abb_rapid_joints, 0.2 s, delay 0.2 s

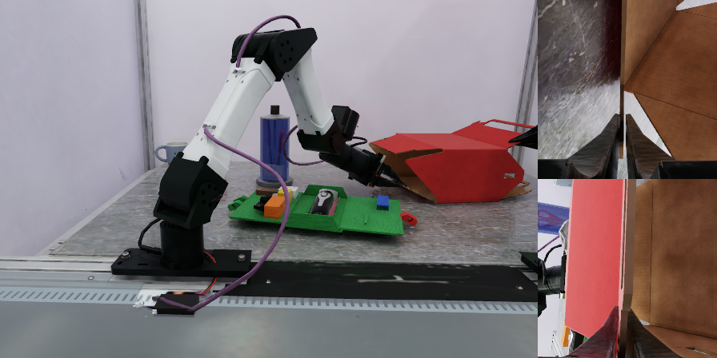R joints -35 110 65 -6 -73 21, 397 -379 140, 69 69 -22, 8 -37 -92, 2. L joints -36 131 75 24 32 -71, 365 -113 39, 26 -86 -45, 12 -43 89, 3. Camera -551 157 300, 96 4 -26, 4 -100 0
T_ROB_R: MoveAbsJ [-35.3,109.5,64.6,-6.3,-73.2,20.9], vmax, fine, tool0;
T_ROB_R: g_MoveTo 2.4;
T_ROB_L: MoveAbsJ [-36.5,130.7,75.0,23.8,32.3,-70.7], vmax, fine, tool0;
T_ROB_L: g_MoveTo 2.5;

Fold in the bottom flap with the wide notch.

T_ROB_R: MoveAbsJ [-35.4,109.2,64.4,-6.7,-73.2,20.4], vmax, fine, tool0;
T_ROB_R: g_MoveTo 0.0;
T_ROB_L: g_MoveTo 0.0;
